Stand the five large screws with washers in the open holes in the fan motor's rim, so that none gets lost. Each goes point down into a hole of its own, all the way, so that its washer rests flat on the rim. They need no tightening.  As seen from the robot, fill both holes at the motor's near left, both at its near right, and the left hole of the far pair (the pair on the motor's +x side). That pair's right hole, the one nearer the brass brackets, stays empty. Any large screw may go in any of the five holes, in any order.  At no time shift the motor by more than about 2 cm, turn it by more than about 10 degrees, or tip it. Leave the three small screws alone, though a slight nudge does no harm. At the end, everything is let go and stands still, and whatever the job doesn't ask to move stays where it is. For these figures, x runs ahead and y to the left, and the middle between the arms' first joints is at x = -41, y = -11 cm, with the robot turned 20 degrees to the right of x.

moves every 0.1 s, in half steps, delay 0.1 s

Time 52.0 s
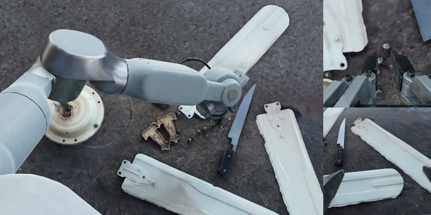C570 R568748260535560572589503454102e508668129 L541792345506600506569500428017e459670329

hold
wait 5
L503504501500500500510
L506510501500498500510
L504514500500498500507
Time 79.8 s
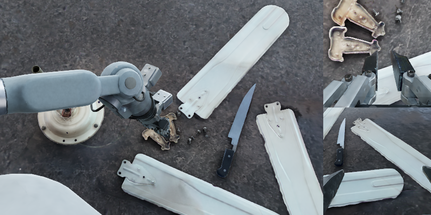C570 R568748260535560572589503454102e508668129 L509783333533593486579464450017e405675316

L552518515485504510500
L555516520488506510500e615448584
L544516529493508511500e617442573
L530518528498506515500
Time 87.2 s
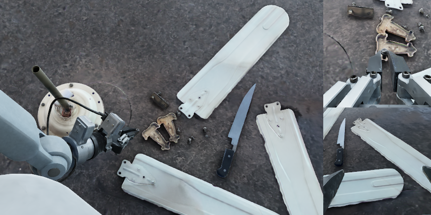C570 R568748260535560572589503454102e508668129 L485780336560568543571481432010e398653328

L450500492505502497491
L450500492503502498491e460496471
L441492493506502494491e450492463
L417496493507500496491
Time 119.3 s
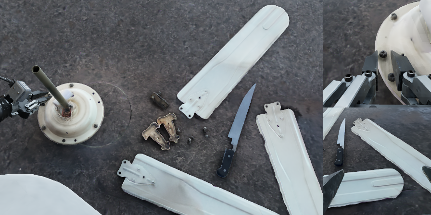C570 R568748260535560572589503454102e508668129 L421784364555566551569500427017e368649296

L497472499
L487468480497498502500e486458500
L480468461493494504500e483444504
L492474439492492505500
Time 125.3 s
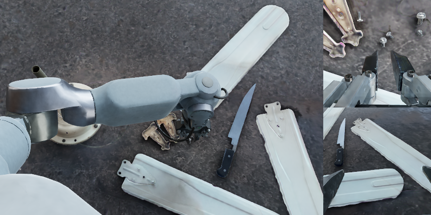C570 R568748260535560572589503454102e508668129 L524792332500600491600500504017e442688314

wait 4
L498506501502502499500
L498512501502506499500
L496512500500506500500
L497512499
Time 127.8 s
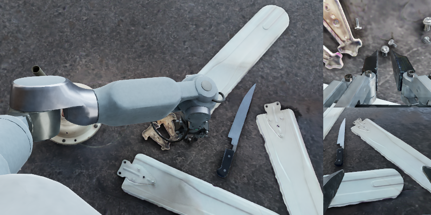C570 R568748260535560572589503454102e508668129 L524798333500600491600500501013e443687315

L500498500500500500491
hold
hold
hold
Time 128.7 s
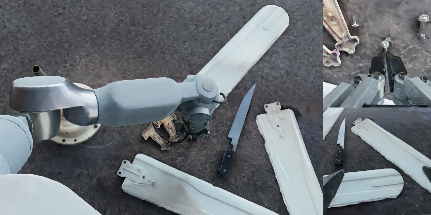C570 R568748260535560572589503454102e508668129 L525797332501600491600499501004e443687315

L495504489
L495504492
L495504496
L495504496
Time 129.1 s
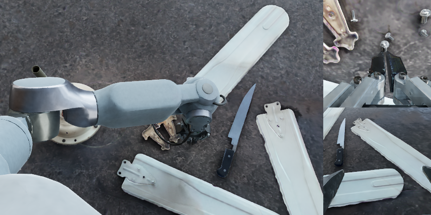C570 R568748260535560572589503454102e508668129 L525797331501600491600499501004e443688314

L495504496
L496504498
hold
hold
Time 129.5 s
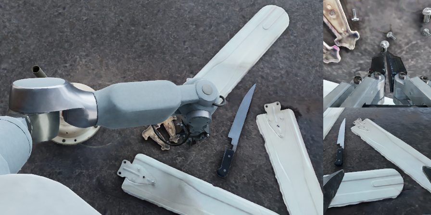C570 R568748260535560572589503454102e508668129 L524798330501600491600499501004e443688314

hold
L498500501500500500514
L498500501500500500514
L499500503491500501511
L500500504481500500500
L504496517478498500500
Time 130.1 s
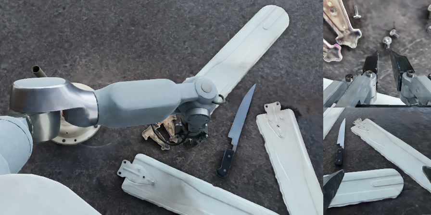C570 R568748260535560572589503454102e508668129 L524798329500599486600500500016e444687314

L504498517478498500500
L504498514488498500500
L502498511e509490511
L504498502
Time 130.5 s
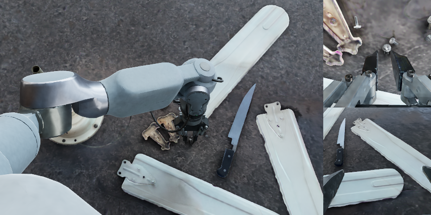C570 R568748260535560572589503454102e508668129 L524798331500597475600500501017e449686316

L503498505
L502498506
L503498505
L502498503
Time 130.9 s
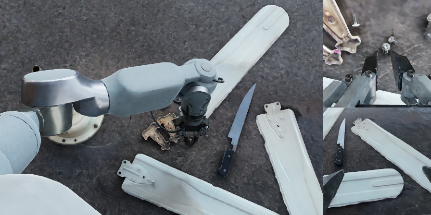C570 R568748260535560572589503454102e508668129 L524798331500597475600500501017e449685317

hold
hold
hold
hold
L502498499499500498483
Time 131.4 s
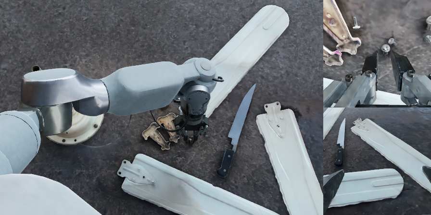C570 R568748260535560572589503454102e508668129 L524798331500597475600500501017e449685317

L502498499499500498483
L500500500500500500491
hold
hold
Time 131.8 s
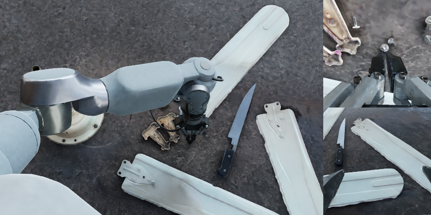C570 R568748260535560572589503454102e508668129 L524798331501597475600500501004e449685317

hold
L500500496
L500498493
L501498490
L495502489
L495504489e496492509
L495504489e498490511
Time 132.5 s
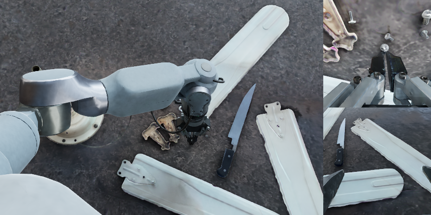C570 R568748260535560572589503454102e508668129 L525797330501597474600499502004e448685317

L496502500
hold
hold
hold
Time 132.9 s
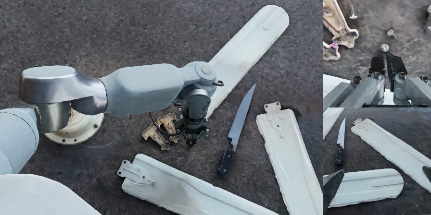C570 R568748260535560572589503454102e508668129 L524798329501597474600500501004e448684318

L498500501500500500514
L500500500500500500514
L500500500500500500511
hold
hold
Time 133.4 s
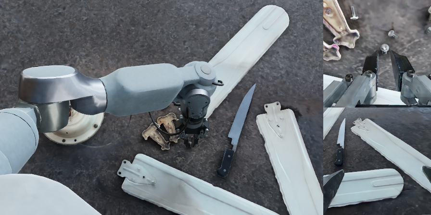C570 R568748260535560572589503454102e508668129 L524798329501597474600500501017e448684318

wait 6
L500500504
L501498509498502501500
L500500512
L500502512
L499502506
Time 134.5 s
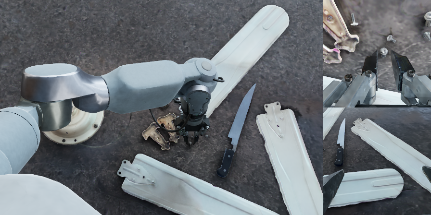C570 R568748260535560572589503454102e508668129 L524798331500597474600500500017e449683319

hold
hold
hold
L501500497500500500483
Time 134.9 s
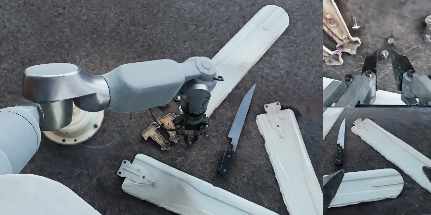C570 R568748260535560572589503454102e508668129 L524798331500597474600500500017e450683319

L499500498500500500483
L499500498500500500491
L499500498500500500492
L500500500500500500492
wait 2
L498496501
L500492500
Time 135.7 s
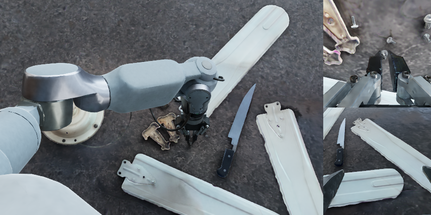C570 R568748260535560572589503454102e508668129 L524798331500597474600500500009e450683319

L500482500
L498476501
L483474504512494497492
L467476504525488494492e409492510
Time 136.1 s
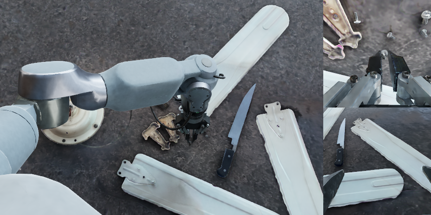C570 R568748260535560572589503454102e508668129 L524794332500597476600500502009e445682320

L446480494526488493492e391490503
L439480489529490493492
L458488486518494495492
L459488484516494495492
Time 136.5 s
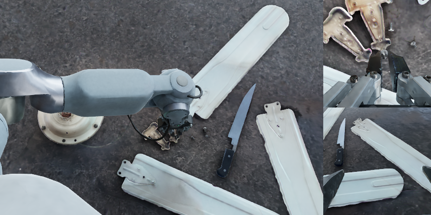C570 R568748260535560572589503454102e508668129 L512790334505600496599495512009e426681320

L445484499522490493492
L439488494518492495492
L445486488518492495492
L441482493523490495492
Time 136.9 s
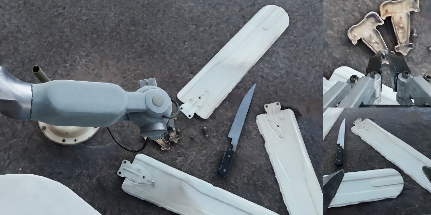C570 R568748260535560572589503454102e508668129 L502787335508599511598490518009e412678318

L440486491518492495492e437488471
L442486487518492495492e439488468
L436482493521488496492
L437484490519490497492
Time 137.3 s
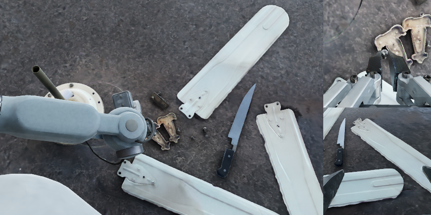C570 R568748260535560572589503454102e508668129 L491784335510596526596484523009e401675313

L439484489519492497492
L434484490521492496492
L433486488519492497492e448486459
L432486486522492498492e451496448
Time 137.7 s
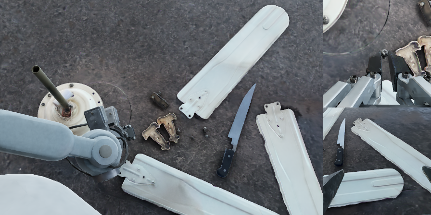C570 R568748260535560572589503454102e508668129 L476780336510589545593476527009e390670309

L429486488524488497492
L445492488516490499492
L449492490517492501492e469512437
L444488493526488500492e457528380
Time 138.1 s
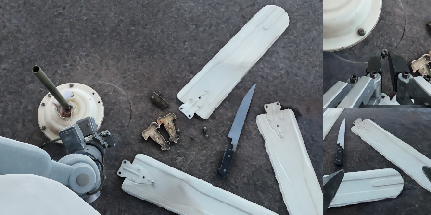C570 R568748260535560572589503454102e508668129 L465776335508580559591470528009e382669299

L429500481522482505492
L430504483519482507492
L444502493515484509492e494526397
L446506489510484512492
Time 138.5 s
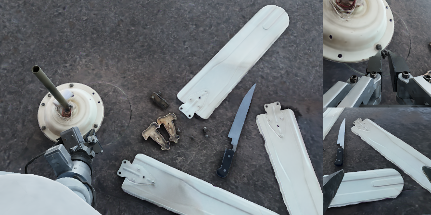C570 R568748260535560572589503454102e508668129 L456773334502569572589466530009e377675279

L455504493505482516492
L464504492500482519492e528534435
L476504496493482523492e540544429
L470508493486478526492
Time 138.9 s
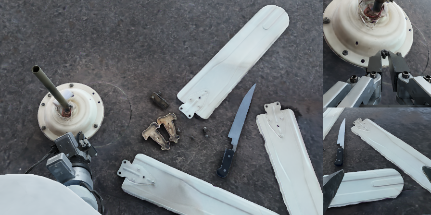C570 R568748260535560572589503454102e508668129 L447774333486565575588474539009e380680266

L478506500484482524492
L488502507485484521492e552540462
L490504504490490514492e544530446
L487508499493492507492
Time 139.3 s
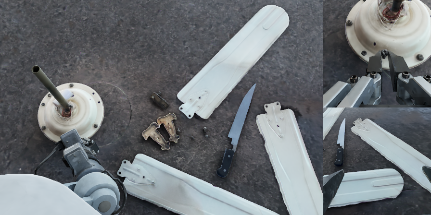C570 R568748260535560572589503454102e508668129 L442775331464569563585497552009e390689257

L485510498496496505492
L492510498e519506455
L498510501e524508445
L495514496
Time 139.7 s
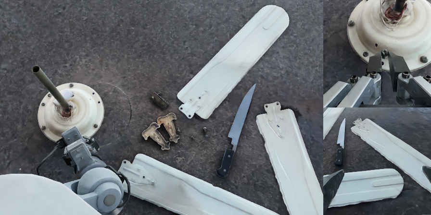C570 R568748260535560572589503454102e508668129 L441777331461570560584500554009e394691251

L497510502
L501508502e517506475
L502504503e516506476
L496504498
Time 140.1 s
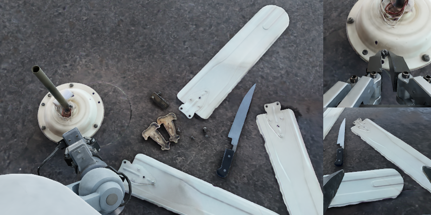C570 R568748260535560572589503454102e508668129 L441778332461569560584500554009e397692246

L494504499
hold
hold
hold
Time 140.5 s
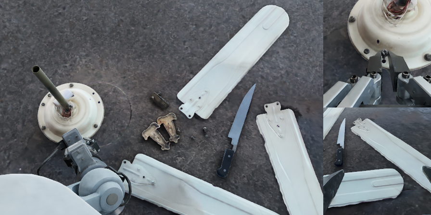C570 R568748260535560572589503454102e508668129 L441779331460570560584500555009e398692245

hold
L502506499
L502510499
L503514498
L506514501e515506486
L506510501e515504486
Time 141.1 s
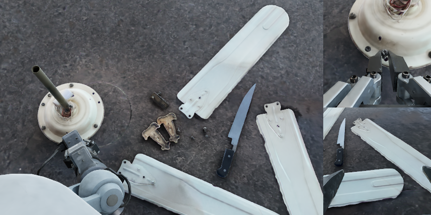C570 R568748260535560572589503454102e508668129 L441781331460570560584501555009e398693245

L500506500
L498504501
L501504502
L501504502
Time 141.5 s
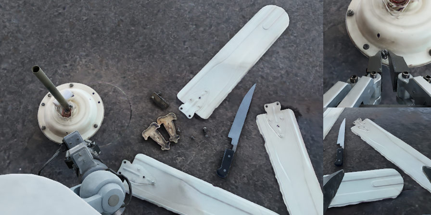C570 R568748260535560572589503454102e508668129 L441782331460570560584501555009e400693243

L502502503
L502502503
L503502505
L502502503
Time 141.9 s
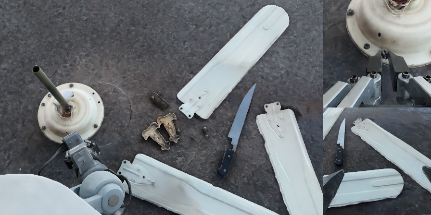C570 R568748260535560572589503454102e508668129 L440783331460570560584501554009e400693243

L505502504
L504504502
L504504502
L500500500
